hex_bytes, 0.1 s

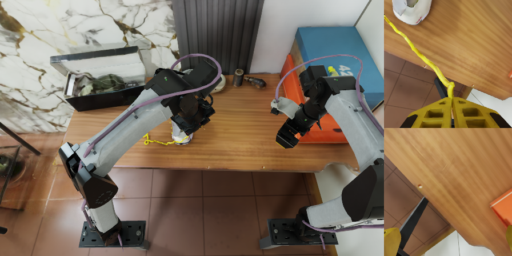R 298 668 379, -13 99 9, 64 1 77, 94. L 8 593 368, 22 94 25, 81 -32 49, 1. Camera 844, -2 86 51, 100 3 0

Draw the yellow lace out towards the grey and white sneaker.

8008008008008008000157AA7FB9348B07F178FFFF
